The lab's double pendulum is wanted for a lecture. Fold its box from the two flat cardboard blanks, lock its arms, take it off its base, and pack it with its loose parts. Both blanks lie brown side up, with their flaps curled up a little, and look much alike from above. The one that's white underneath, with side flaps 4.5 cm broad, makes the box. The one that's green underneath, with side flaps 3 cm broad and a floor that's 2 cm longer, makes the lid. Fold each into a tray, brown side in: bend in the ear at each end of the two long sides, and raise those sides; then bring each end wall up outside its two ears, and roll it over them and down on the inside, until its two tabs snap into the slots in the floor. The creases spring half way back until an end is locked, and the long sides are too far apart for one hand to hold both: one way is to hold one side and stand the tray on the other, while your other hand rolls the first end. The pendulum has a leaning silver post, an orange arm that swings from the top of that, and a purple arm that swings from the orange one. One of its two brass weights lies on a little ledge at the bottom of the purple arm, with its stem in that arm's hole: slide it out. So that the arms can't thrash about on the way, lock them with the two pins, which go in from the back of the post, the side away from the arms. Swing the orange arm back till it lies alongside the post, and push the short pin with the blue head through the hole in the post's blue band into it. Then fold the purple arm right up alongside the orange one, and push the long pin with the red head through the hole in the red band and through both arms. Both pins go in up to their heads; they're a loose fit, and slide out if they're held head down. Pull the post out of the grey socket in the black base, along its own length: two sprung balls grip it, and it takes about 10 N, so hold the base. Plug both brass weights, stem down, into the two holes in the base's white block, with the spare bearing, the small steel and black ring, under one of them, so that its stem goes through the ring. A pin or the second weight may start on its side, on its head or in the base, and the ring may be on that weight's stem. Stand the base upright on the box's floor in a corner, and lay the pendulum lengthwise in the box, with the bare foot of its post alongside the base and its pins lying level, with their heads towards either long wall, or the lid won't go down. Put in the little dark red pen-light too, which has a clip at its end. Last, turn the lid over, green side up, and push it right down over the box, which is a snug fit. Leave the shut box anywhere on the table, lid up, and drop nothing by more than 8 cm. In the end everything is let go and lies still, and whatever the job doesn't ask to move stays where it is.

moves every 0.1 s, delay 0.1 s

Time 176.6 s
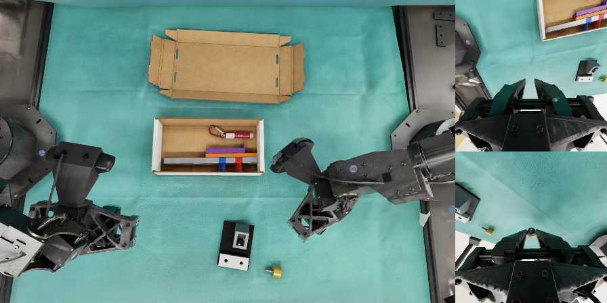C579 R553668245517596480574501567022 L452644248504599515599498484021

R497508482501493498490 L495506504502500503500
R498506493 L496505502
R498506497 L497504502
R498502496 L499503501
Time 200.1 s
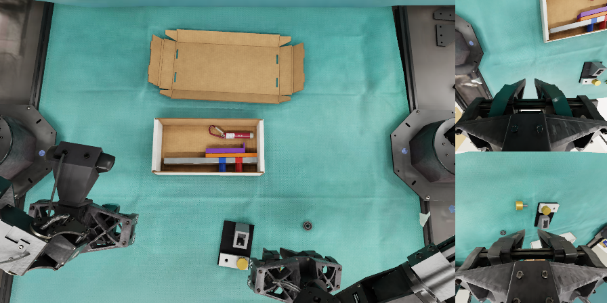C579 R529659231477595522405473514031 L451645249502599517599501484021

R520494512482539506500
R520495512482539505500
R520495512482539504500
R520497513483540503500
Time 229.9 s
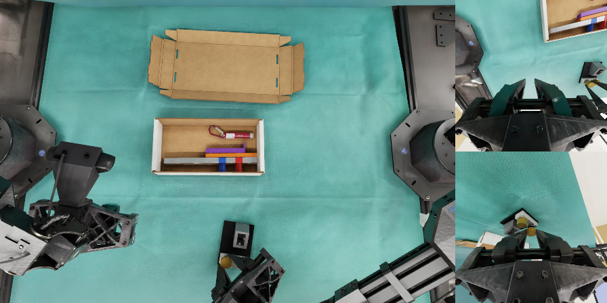C579 R506667225468587538429504430021 L451645249502599517599501484021

hold
R500502499
R500505500
R500504499
R500503500
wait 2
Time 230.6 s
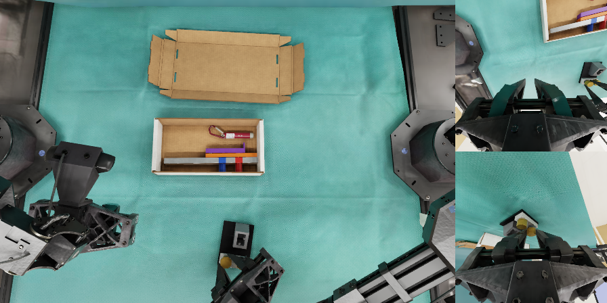C579 R506668225468587537429504430021 L451645249502599517599501484021

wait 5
R500499500500500500514 L500501500500500500530
R500500500500500500511 L500501501500500500530
R501501501500500500509 L499500500500500500518
hold
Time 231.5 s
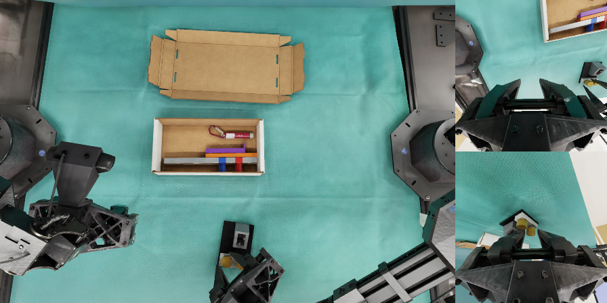C579 R506669225468587537429504429031 L451645249502599517599501484050

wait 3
R500498499
hold
R504478500
R507456499499501500500
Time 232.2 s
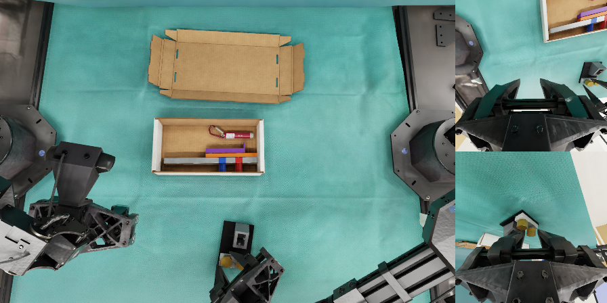C579 R506669225468587538429504430031 L451645249502599517599501484050

R515453517495507499500
R522461532492512498500
R526476549488519497500 L521504495501499502500
R527486558486524497500 L542507489503498503500
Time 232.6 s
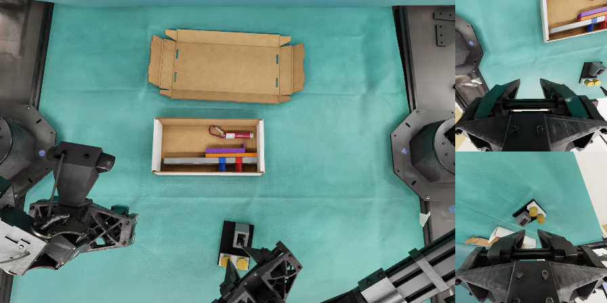C579 R514656234476590535421503438031 L452646248501598518599502484050

R527490558484527498500 L559507484502498503500
R529494555483529498500 L564505483501499503500
R529495553483530499500 L565502482
R529496553483532500500 L564502483500501500500
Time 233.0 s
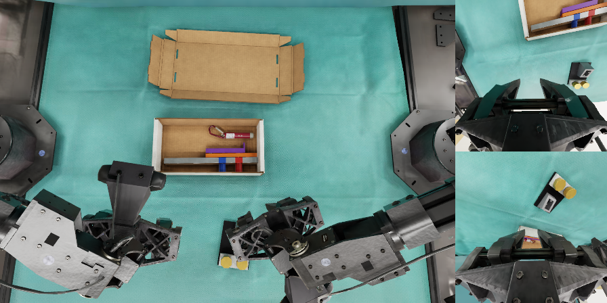C579 R523653254488596523405496470031 L472649243496598520599507486050

R529497554484534501500 L565501482499502498500
R530497553483536502500 L565500483498502497500
R530498553483539503500 L565501483497502496500
R528498553484541504500 L565502483497502495500
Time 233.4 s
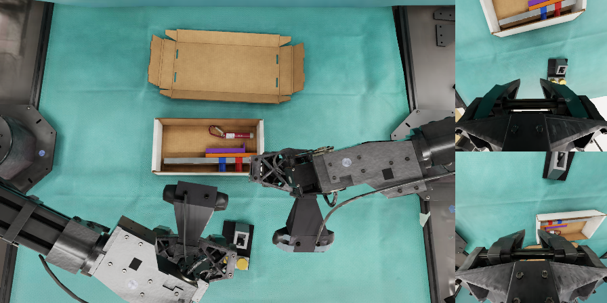C579 R533652273493599508401491514031 L494651237498598519599505484050

R527499551485542505500 L558511485497501495500
R526499550485542506500 L550517487498501496500
R525500549486542507500 L532510493498501497500
R525501549486543507500 L517500497
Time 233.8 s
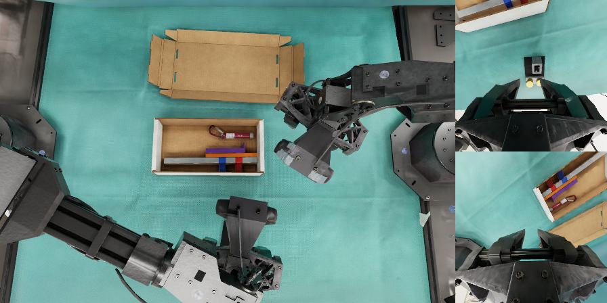C579 R542650292486599497422491562031 L510659232500598518599503483050

R523500548487543507500 L508492499
R522500547488543508500 L506490499
R522500547489541509500 L506490500
R522500547490541509500 L505490500
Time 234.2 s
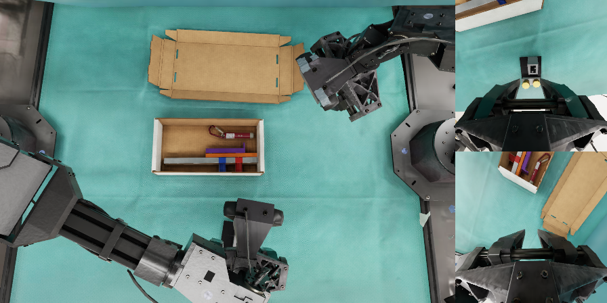C579 R550649310473596494464496593031 L511659232501598518598502483050

R523500545494534506500 L505492501
R523501542496526503500 L503493500
R514502525498514501500 L502494500
R505502511498507500500 L500497499
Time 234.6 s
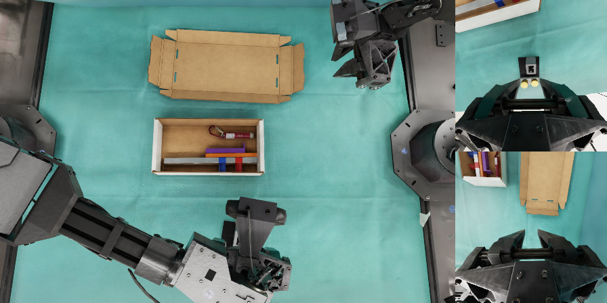C579 R558648326467594500498499600031 L512658232502599517598501483050

R499502501 L500497499
R498503500 L500497500
R498503500 L500498499
R498503500 L500497499
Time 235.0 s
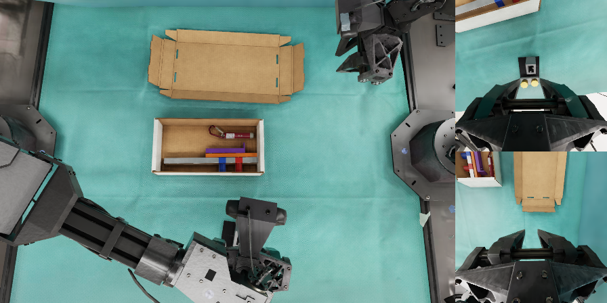C579 R558648326467594501499499600031 L512657232502599517598501483050

R498502500 L500497499
R498502501 L500498500
R498501501 L500497500
R498499501
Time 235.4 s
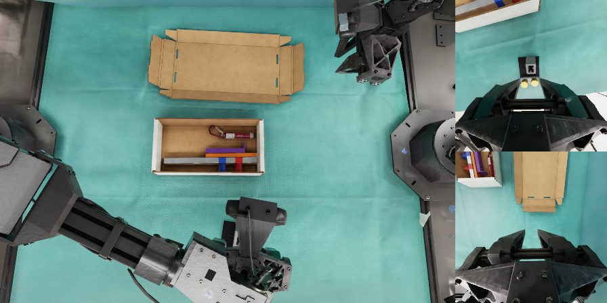C579 R558649325467595499500501600031 L512657232502599517598501483050

R498499501
R498499501
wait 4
L501510503
L501519506500499501500
L502521508
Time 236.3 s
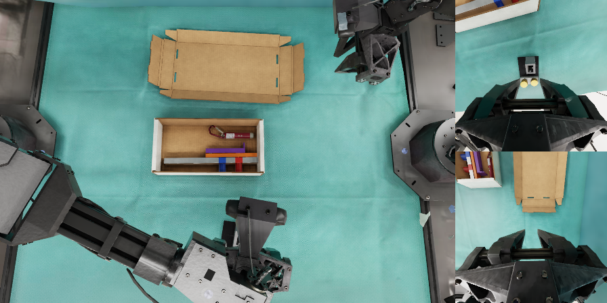C579 R558649326467594500500500600031 L512658232503599516598500482050

L501522508
L500524508501498503500
L500524507501499503500
L499524506501499503500
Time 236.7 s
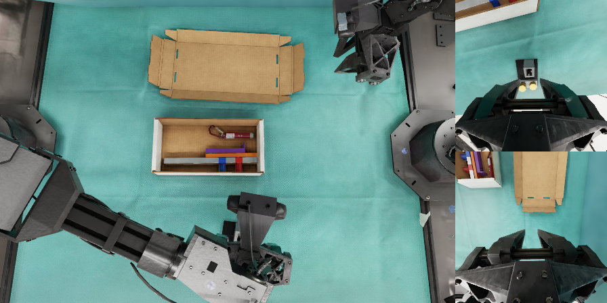C579 R558649326467594499500500600031 L513661234504599516599499483050

L498524506501499503500
L497522505501499504500
L497523506501498504500
L497523505501499504500
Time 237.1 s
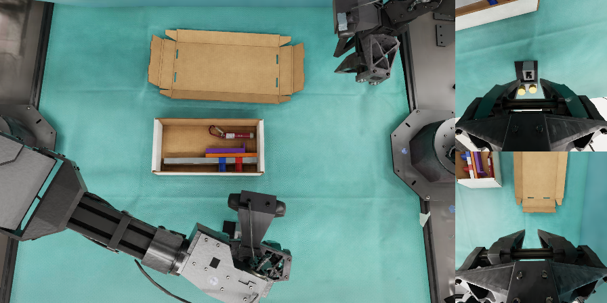C579 R558649326467594500500500600031 L514664234503599515599499484050

L497522505501499503500
L497520504501499503500
L497517505501499503500
L497516504502499503500
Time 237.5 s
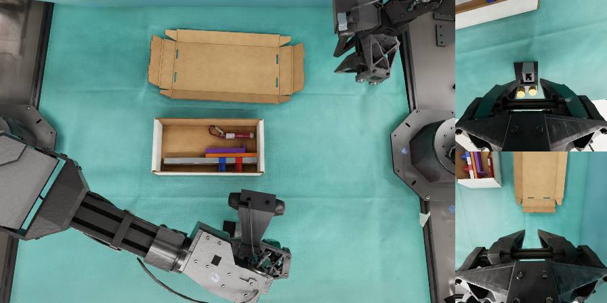C579 R558649326467594500500500600031 L514665235503599515599499484050

L496517504502499503500
L497515504502500503500
L497515503501499503500
L498512503
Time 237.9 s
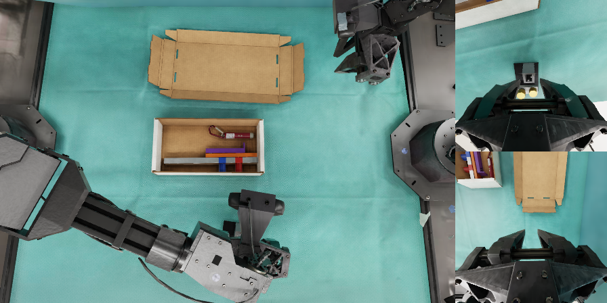C579 R558649326467594500500500600031 L513667235502599516599501484050

L499506503
L499504502
hold
hold
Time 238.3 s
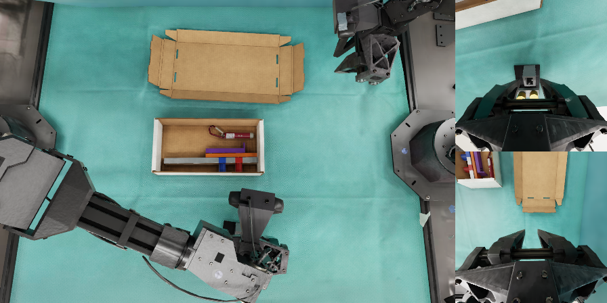C579 R558649326467594500500500600031 L513669236501599516599502484050

hold
hold
hold
L499500499500501500460
L500499499500501500460
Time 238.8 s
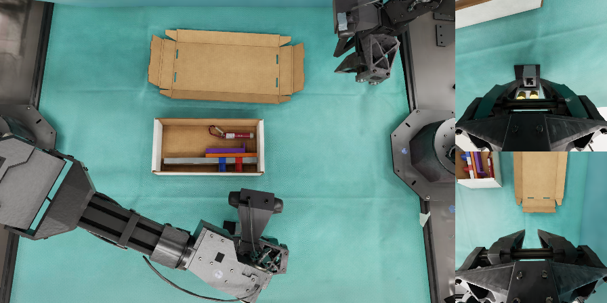C579 R558649326467594500500500600031 L513669236500599516599502485037

L500499499500500500464
L500499499500501500474
L501499500500500500473
L500499500500500500473
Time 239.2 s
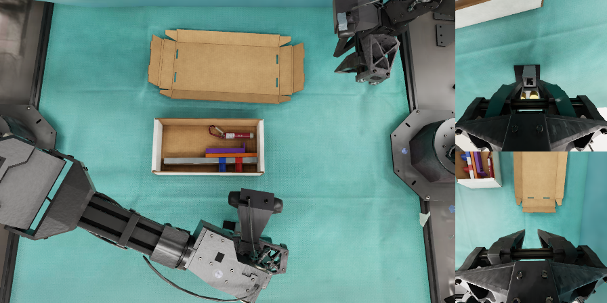C579 R558649326467594500500500600031 L513669236500599516599502485028

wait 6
L501485500
L501472500
L500454503499504498490
L500438506497509496490
L498437513495517494490
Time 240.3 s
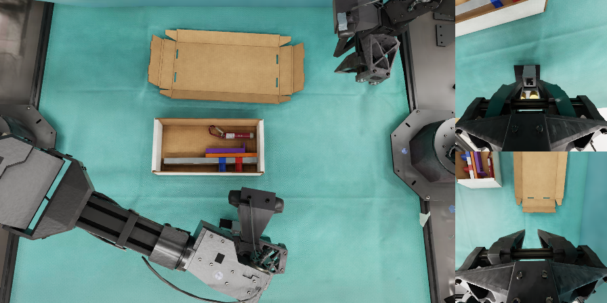C579 R558649326467594500500500600031 L511662237498598517598506480028

L494445521494523494490
L490464529494527496490
L487475533495527498490
L485480535496527498490
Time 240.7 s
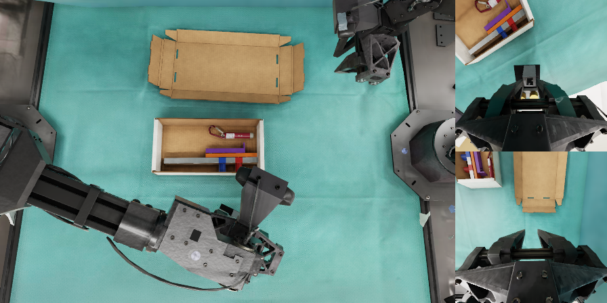C579 R558649326467594500500500600031 L507651245503599512586503448028

L484484535496527498490
L484487535497528496490
L483488536497528495490
L483489537497528495490
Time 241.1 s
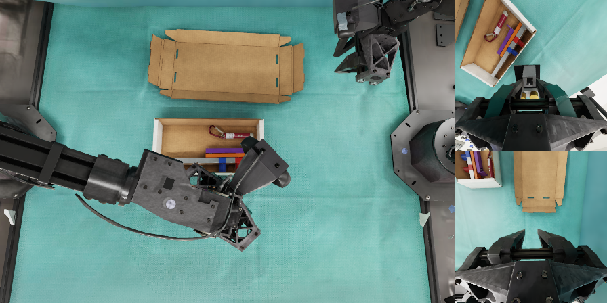C579 R558649326467594500500500600031 L500650258506600507561502421028

L482490538498527494490
L482490539499526492490
L482491539499527492490
L481494538500527492490
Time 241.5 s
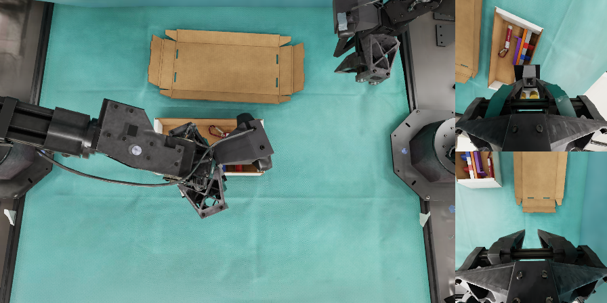C579 R558649326467594500500500600031 L493649271512599503528499404028

L481497539502526491490
L482507538502518495490
L483515536501510499490
L489512522500504500490
